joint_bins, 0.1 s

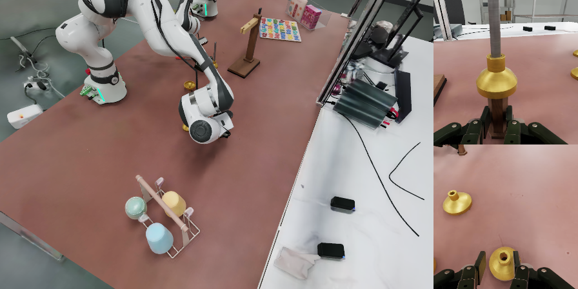R joints -1 40 -14 -100 51 108 -141, 588 -501 49, -13 69 -72, 99 14 -4, 40. L joints -61 53 -16 -101 119 115 -149, 370 -119 33, 90 -29 -32, -30 -95 1, 25. Camera 848 -1136 859, -22 56 -80, 89 45 7

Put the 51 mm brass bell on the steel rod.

128 128 128 128 128 128 128 114 128 128 128 128 128 128 128 0
